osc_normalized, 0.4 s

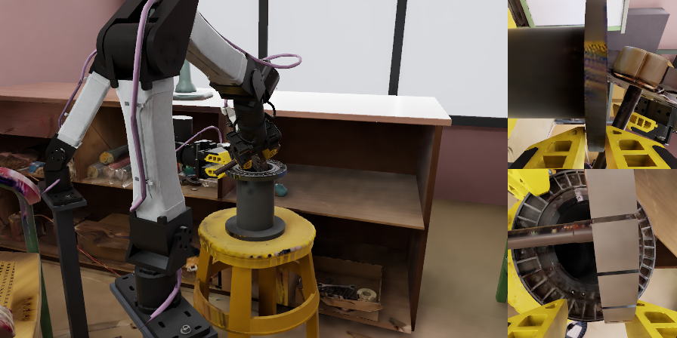R 338 -114 201, 45 42 -79, 89 -29 35, 39. L 334 4 157, 27 -96 -4, 2 -4 100, 13. Camera -211 -828 453, 58 76 -29, 80 -60 0

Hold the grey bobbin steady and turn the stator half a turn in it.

[0.039, -0.025, -0.099, 0.706, -0.211, 0.332, 0.15, 0.000, 0.000, 0.000, 0.000, 0.000, 0.000, 1.00]
